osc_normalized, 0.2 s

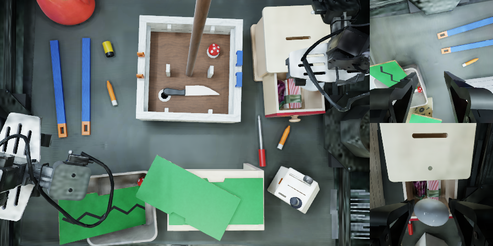R 111 -269 159, 2 -8 -100, 4 -100 9, 50. L -50 243 208, 0 0 -100, 98 -17 0, 42. Camera -2 3 701, 3 -3 -100, 0 -100 3

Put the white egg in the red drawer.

[-0.018, -0.017, -0.013, 0.000, 0.000, 0.000, -0.24, 0.000, 0.000, 0.000, 0.000, 0.000, 0.000, -0.33]
